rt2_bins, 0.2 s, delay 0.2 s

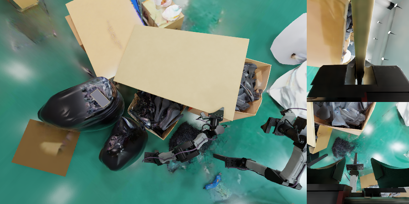R 272 -376 775, 48 -2 -87, -3 -100 0, 87. L 395 -123 671, 98 -19 -5, 11 28 95, 10. Camera 172 360 1719, 23 2 -97, 6 -100 -1

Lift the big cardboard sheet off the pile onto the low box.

0 128 128 128 128 128 128 0 128 128 128 128 128 128 255
